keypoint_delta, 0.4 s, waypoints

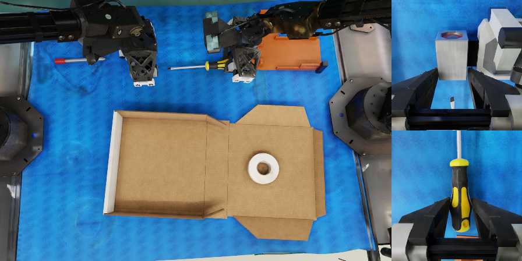R 83 739 332, -35 94 -2, -6 0 100, 25. L -119 727 317, 0 100 -1, -6 1 100, 34. Camera 771, 0 98 21, 100 0 0

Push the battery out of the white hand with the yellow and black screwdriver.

R495500502499500525502500474 L504500499504500469500501536
